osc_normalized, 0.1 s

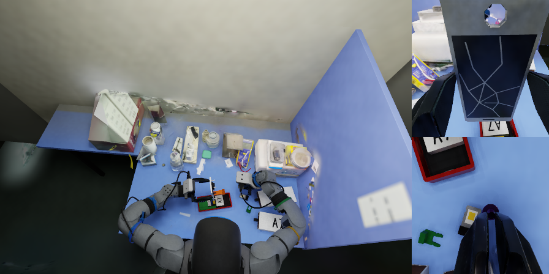R 297 -127 71, 1 41 -91, 100 -8 -3, 7. L 244 32 175, 15 -99 -4, -99 -15 -2, 64. Camera 6 42 1026, 50 2 -87, 8 -100 2

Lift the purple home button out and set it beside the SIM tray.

[0.011, -0.013, -0.036, -0.022, 0.001, -0.006, 0.96, 0.007, 0.002, -0.007, 0.038, 0.006, -0.004, -0.27]
